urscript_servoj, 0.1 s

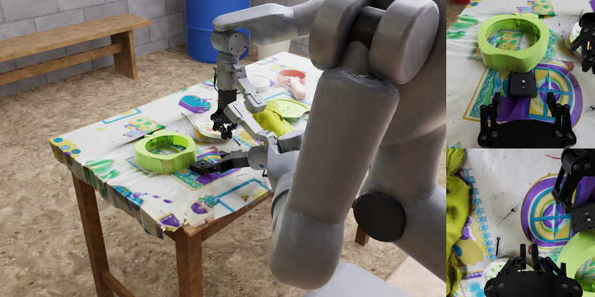R joints 70 4 -91 -45 -20 -38 70, 491 -28 61, -5 7 -100, 19 98 6, 9. L joints -2 17 55 -93 -34 8 57, 431 74 42, 88 8 -46, 7 -100 -3, 69. Camera -249 744 658, 60 -61 -52, -72 -70 0
servoj([1.2185, 0.0764, -1.5801, -0.7804, -0.3560, -0.6610, 1.2177]) # right
rq_move(223) # right
servoj([-0.0388, 0.3023, 0.9537, -1.6315, -0.5951, 0.1422, 1.0026]) # left
rq_move(0) # left

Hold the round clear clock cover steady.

servoj([1.2202, 0.0000, -1.6317, -0.6791, -0.4067, -0.7474, 1.1815]) # right
rq_move(222) # right
